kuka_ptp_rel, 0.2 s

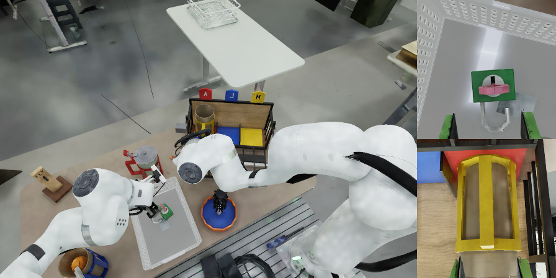R joints 17 -1 20 -129 -71 127 -65, 559 -187 180, 70 -42 -57, 51 86 0, 40. L joints -45 -15 9 -143 -17 142 52, 387 84 133, 9 -33 -94, -97 -25 0, 52. Camera 21 49 943, 53 -27 -80, -45 -89 0

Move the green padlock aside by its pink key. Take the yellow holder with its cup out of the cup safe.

R: PTP_REL {A1 -0.41, A2 0.34, A3 0.01, A4 0.04, A5 -0.49, A6 0.33, A7 0.25}
L: PTP_REL {A1 -0.17, A2 0.50, A3 -0.05, A4 -0.15, A5 -0.33, A6 0.65, A7 0.17}
L: GRIP(52.2)
